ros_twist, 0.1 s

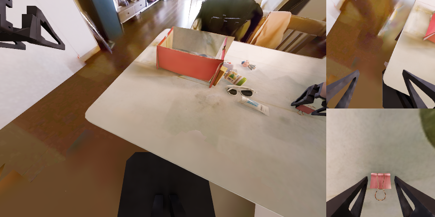R 402 -515 14, 14 -10 -98, -61 -79 -1, 63. L 477 333 195, 51 0 -86, 1 -100 0, 99. Base. Camera 217 26 328, 50 -1 -87, 0 -100 1

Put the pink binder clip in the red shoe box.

right_twist: {linear: {x: 0.000, y: 0.000, z: 0.000}, angular: {x: 0.00, y: 0.00, z: 0.00}}
right_gripper: {position: 0.060}
left_twist: {linear: {x: 0.000, y: 0.000, z: 0.000}, angular: {x: 0.00, y: 0.00, z: 0.00}}
left_gripper: {position: 0.099}
cmd_vel: {linear: {x: 0.000, y: 0.000}, angular: {z: 0.00}}
